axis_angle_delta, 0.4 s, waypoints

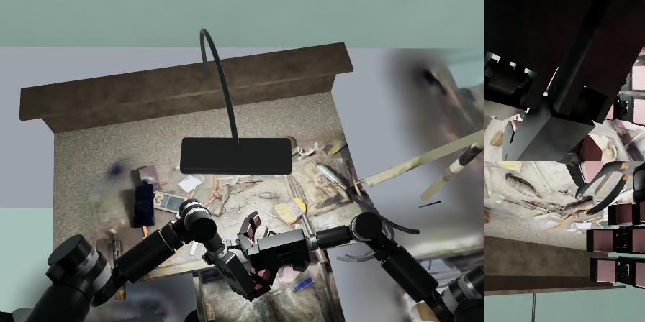R 417 -23 166, -2 42 -91, 36 85 39, 31, tips -27 91 161, -19 143 170, -40 140 125, -37 160 100. L 365 -11 120, 33 -3 -94, 42 90 12, 30, tips -22 -99 155, -33 -128 146, -40 -149 123, -39 -165 95. Camera 42 24 1452, 43 1 -90, 1 -100 -1

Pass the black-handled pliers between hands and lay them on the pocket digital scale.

right position: 0.0 0.0 0.0; rotation: -0.03 0.53 -0.85 0.1; gripper: 3.0; thumb: 0.1 0.0 0.1; index: 0.0 0.0 0.0; middle: 0.0 0.0 0.0; ring: 0.0 0.0 0.0
left position: -0.1 0.0 -0.2; rotation: 0.85 0.52 0.06 0.4; gripper: 1.4; thumb: 0.1 0.0 0.0; index: -0.1 0.5 -0.4; middle: 0.0 1.9 -1.5; ring: 0.0 1.0 -0.8
